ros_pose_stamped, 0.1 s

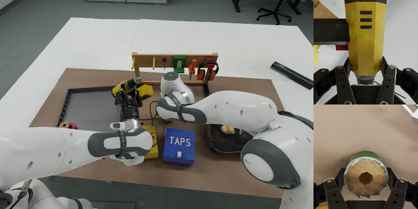R 529 0 29, 1 -1 -100, 8 -100 1, 69. L 510 199 302, 92 23 33, -39 64 66, 55. Camera 17 7 866, 58 7 -81, 10 -100 -1
right_pose: {position: {x: 0.5287, y: -0.0003, z: 0.0294}, orientation: {x: 0.999, y: 0.039, z: 0.005, w: 0.004}}
right_gripper: {position: 0.0695}
left_pose: {position: {x: 0.5096, y: 0.1987, z: 0.3024}, orientation: {x: 0.150, y: 0.560, z: 0.394, w: 0.713}}
left_gripper: {position: 0.0553}

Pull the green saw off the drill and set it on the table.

right_pose: {position: {x: 0.5281, y: -0.0010, z: 0.0301}, orientation: {x: 0.999, y: 0.040, z: 0.005, w: 0.004}}
right_gripper: {position: 0.0876}
left_pose: {position: {x: 0.5096, y: 0.1985, z: 0.3022}, orientation: {x: 0.150, y: 0.560, z: 0.395, w: 0.713}}
left_gripper: {position: 0.0145}
